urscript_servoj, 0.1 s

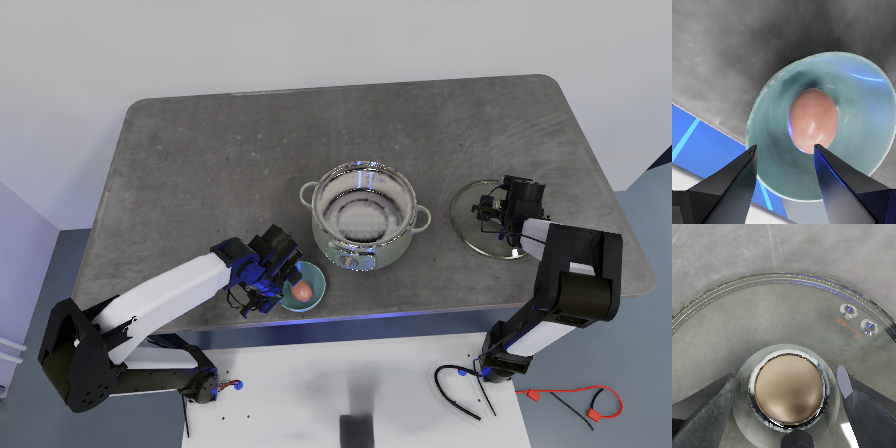R joints -15 88 36 8 1 2, 366 -410 49, 65 -22 -72, -31 -95 1, 64. L joints -47 71 47 -50 -1 -87, 170 127 85, 15 -18 -97, 64 -73 23, 35. Camera -163 18 908, 52 -1 -86, -6 -100 -2
servoj([-0.2698, 1.5306, 0.6329, 0.1341, 0.0196, 0.0418]) # right
rq_move(70) # right
servoj([-0.8175, 1.2426, 0.8182, -0.8766, -0.0129, -1.5152]) # left
rq_move(155) # left

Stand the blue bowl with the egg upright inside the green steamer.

rq_move(69) # right
servoj([-0.8135, 1.1911, 0.7918, -0.9078, -0.0107, -1.5057]) # left
rq_move(162) # left
